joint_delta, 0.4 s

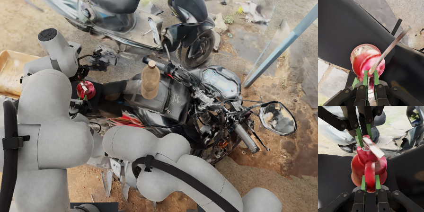R joints 51 65 17 -64 -100 116 127, 559 352 906, 93 -5 -38, -8 -99 -7, 19. L joints -26 25 35 -110 -22 130 -4, 627 354 963, 3 -4 -100, 44 -90 5, 13. Camera 72 1 1928, 40 -3 -92, -1 -100 2

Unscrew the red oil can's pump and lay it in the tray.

R501500500500500498500481 L412484574450490551151487
